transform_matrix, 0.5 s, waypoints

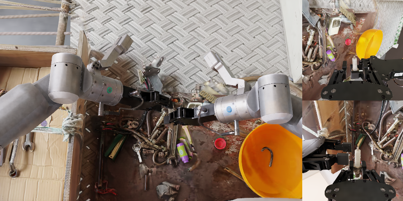R 343 4 177, 0 74 -67, -1 -67 -74, 16. L 375 30 193, 0 -74 -67, -1 -67 74, 32. Camera 131 53 988, 31 0 -95, 1 -100 0
right matrix: 1.000 -0.007 0.004 0.343 -0.008 -0.670 0.742 0.004 -0.002 -0.742 -0.670 0.177; gripper: 0.016
left matrix: 1.000 -0.011 -0.004 0.375 -0.010 -0.667 -0.745 0.030 0.006 0.745 -0.667 0.193; gripper: 0.032

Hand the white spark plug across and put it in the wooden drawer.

right matrix: 1.000 -0.007 0.004 0.343 -0.007 -0.669 0.743 0.005 -0.002 -0.743 -0.669 0.177; gripper: 0.000
left matrix: 1.000 -0.009 -0.007 0.373 -0.011 -0.665 -0.746 0.011 0.002 0.746 -0.666 0.177; gripper: 0.033
